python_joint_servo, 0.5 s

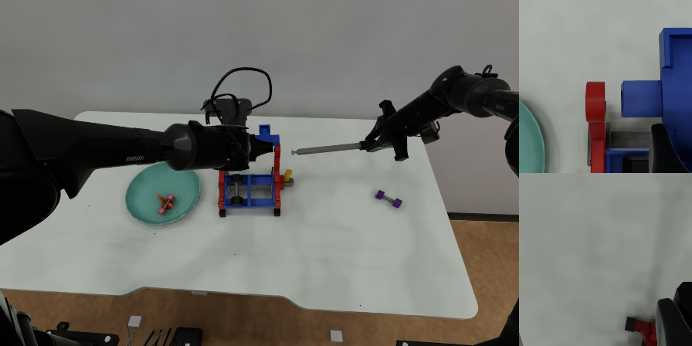R joints -7 125 -93 30 54 58, 473 -259 153, 19 36 -91, -95 -15 -26, 20. L joints -44 114 -73 60 38 -94, 411 60 190, 66 5 -75, 8 -100 0, 27. Camera 10 -9 658, 58 3 -82, 6 -100 0
right.servo_j([-0.121, 2.179, -1.622, 0.516, 0.948, 1.005])
right.gripper.move(0.020)
left.servo_j([-0.769, 1.985, -1.274, 1.054, 0.670, -1.633])
left.gripper.move(0.027)

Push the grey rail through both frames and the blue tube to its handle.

right.servo_j([-0.101, 2.208, -1.616, 0.549, 0.934, 1.071])
right.gripper.move(0.000)
left.gripper.move(0.000)
